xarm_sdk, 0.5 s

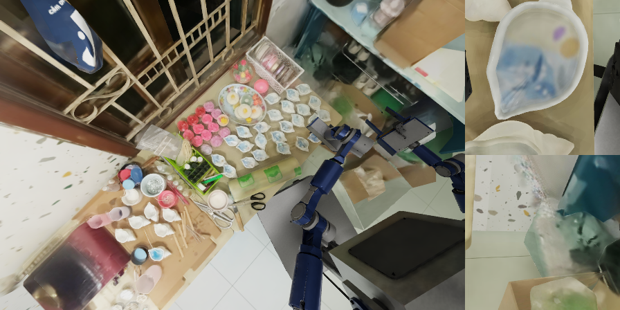R 387 -405 116, 92 -1 -39, 10 -96 27, 86. L 430 -142 65, 8 -28 -96, -95 -31 1, 68. Camera 423 316 913, 13 -7 -99, -45 -89 0
right.set_servo_cartesian([387.2, -405.3, 116.4, 145.4, -61.8, 37.4])
right.set_gripper_position(850)
left.set_servo_cartesian([430.1, -142.4, 64.6, 179.3, -16.6, -71.9])
left.set_gripper_position(669)

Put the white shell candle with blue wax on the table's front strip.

right.set_servo_cartesian([387.2, -405.2, 116.2, 145.3, -61.8, 37.6])
left.set_servo_cartesian([431.6, -141.3, 93.6, 179.5, -16.8, -71.6])
left.set_gripper_position(673)
